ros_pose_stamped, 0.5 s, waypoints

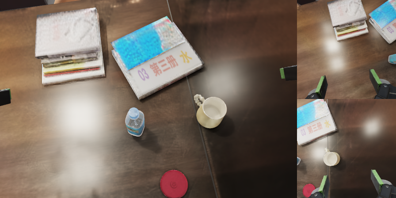R 347 -341 368, 44 7 -90, 10 -99 -4, 87. L 378 351 371, 53 -6 -84, -11 -99 0, 88. Camera 115 36 848, 39 -5 -92, -13 -99 0
right_pose: {position: {x: 0.3467, y: -0.3413, z: 0.3682}, orientation: {x: -0.973, y: -0.043, z: -0.226, w: 0.028}}
right_gripper: {position: 0.0870}
left_pose: {position: {x: 0.3775, y: 0.3506, z: 0.3708}, orientation: {x: 0.959, y: -0.053, z: 0.278, w: 0.017}}
left_gripper: {position: 0.0876}

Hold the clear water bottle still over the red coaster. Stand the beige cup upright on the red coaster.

right_pose: {position: {x: 0.3473, y: -0.3234, z: 0.3345}, orientation: {x: -0.971, y: -0.135, z: -0.190, w: 0.047}}
right_gripper: {position: 0.0816}
left_pose: {position: {x: 0.4236, y: 0.3324, z: 0.3304}, orientation: {x: 0.923, y: -0.183, z: 0.331, w: 0.067}}
